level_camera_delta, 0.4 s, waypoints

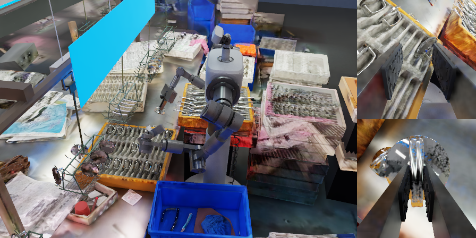R -135 1299 2049, -47 85 -25, -36 7 93, 12. L -152 1206 1601, 6 56 82, 85 -46 26, 31. Camera 1520, 0 56 83, 100 0 0

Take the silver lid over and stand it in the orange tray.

R495465360469519529488 L500500500500500500501
